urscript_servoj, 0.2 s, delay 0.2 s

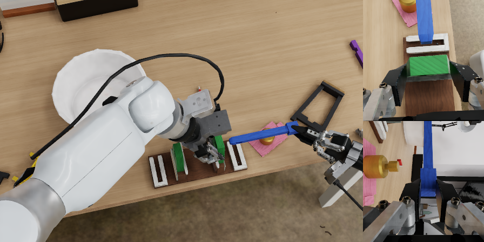R joints -7 18 -63 82 -35 31 47, 543 -276 96, 66 75 0, 0 1 100, 18. L joints -41 -75 92 -69 -71 24 45, 552 -101 71, -2 -50 -87, -100 3 0, 52. Camera 181 80 1010, 44 -11 -89, -24 -97 0
servoj([-0.1253, 0.3058, -1.0944, 1.4304, -0.6059, 0.5398, 0.8196]) # right
rq_move(210) # right
servoj([-0.7187, -1.3153, 1.5970, -1.2014, -1.2414, 0.4138, 0.7894]) # left
rq_move(125) # left

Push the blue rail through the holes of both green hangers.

servoj([-0.1301, 0.3093, -1.0972, 1.4603, -0.5874, 0.5056, 0.8070]) # right
rq_move(255) # right
servoj([-0.7177, -1.3155, 1.5969, -1.1978, -1.2399, 0.4132, 0.7916]) # left
rq_move(228) # left
